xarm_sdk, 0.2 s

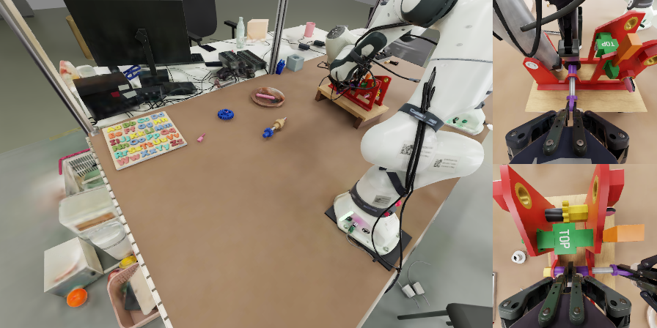R 441 -95 149, -7 -2 -100, 14 99 -3, 12. L 461 27 130, -9 -56 -82, -99 12 2, 10. Camera 4 1086 669, 47 -45 -76, -62 -78 7
right.set_servo_cartesian([440.7, -95.1, 149.3, -178.2, -3.9, 172.0])
right.set_gripper_position(118)
left.set_servo_cartesian([460.7, 26.6, 130.1, 178.5, -34.5, -96.3])
left.set_gripper_position(92)

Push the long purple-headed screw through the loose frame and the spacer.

right.set_servo_cartesian([440.7, -95.1, 149.0, -178.2, -3.9, 172.0])
right.set_gripper_position(0)
left.set_servo_cartesian([459.6, 12.2, 129.2, 179.1, -34.0, -96.9])
left.set_gripper_position(0)
